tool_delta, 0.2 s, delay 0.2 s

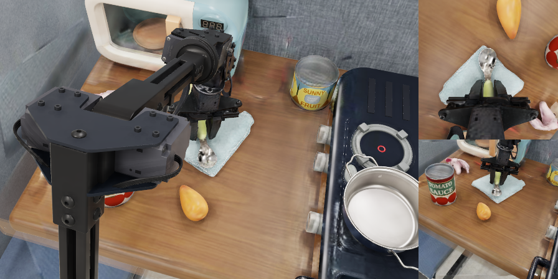R -10 543 395, -10 99 -3, -98 -11 -19, 18. Camera 576, 0 82 57, 100 0 0

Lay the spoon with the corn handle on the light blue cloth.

R502494499501500501482
